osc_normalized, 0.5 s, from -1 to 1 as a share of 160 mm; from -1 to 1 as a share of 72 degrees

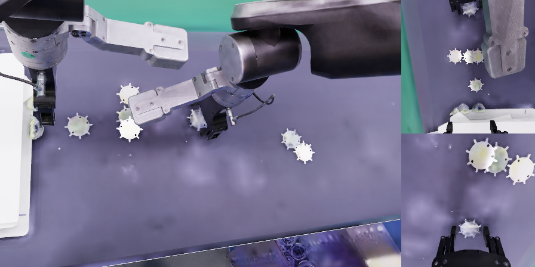R 350 -43 22, -1 0 -100, 99 17 -1, 50. L 378 203 121, 0 -1 -100, -100 8 0, 69. Camera 166 185 697, 21 -30 -93, -15 -95 28

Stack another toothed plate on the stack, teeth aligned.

[-0.180, -0.595, 0.041, 0.000, -0.001, 0.163, -0.41, 0.000, 0.000, 0.000, 0.000, 0.000, 0.000, -1.00]
